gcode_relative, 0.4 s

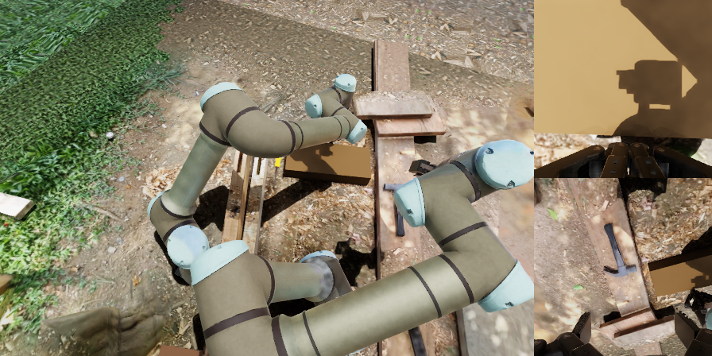R 376 -303 431, 49 1 -87, -2 100 0, 87. L 683 10 50, -7 -4 -100, -28 96 -1, 0. Camera -155 -88 1074, 47 23 -85, 43 -90 0

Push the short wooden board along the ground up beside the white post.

T1 G91 G1 X0.0 Y0.0 Z0.0 A0.0 B0.0 C0.0 S87.6
T2 G91 G1 X-12.1 Y-6.0 Z4.8 A0.0 B0.4 C-1.0 S0.0
